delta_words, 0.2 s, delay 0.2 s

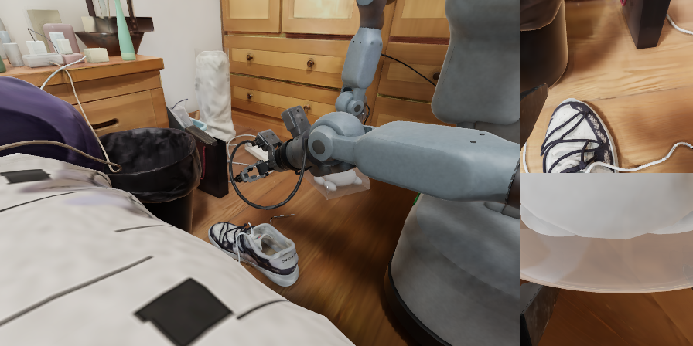R 414 549 985, 31 95 1, -33 9 94, 86. L -27 358 628, -56 59 58, 72 0 69, 101. Camera 580, 0 49 87, 100 0 0

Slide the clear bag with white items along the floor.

R left 36 up 21 near 12 tipnear 1 cw 1 tipleft 3 close 1
